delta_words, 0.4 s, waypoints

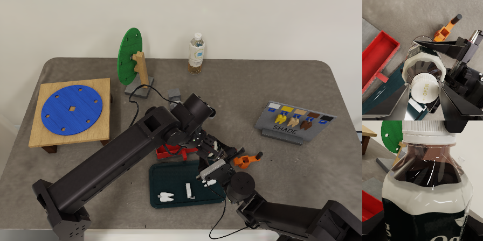R 97 705 315, -41 9 91, 79 -47 40, 57. L 70 624 281, 43 88 21, 74 -21 -64, 33. Camera 873, 1 87 50, 100 -1 0

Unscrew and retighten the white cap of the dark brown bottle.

R left 1 down 3 near 2 tipnear 1 ccw 1 tipright 1 close 11 L left 3 down 1 near 3 tipaway 1 cw 3 tipleft 2 close 13
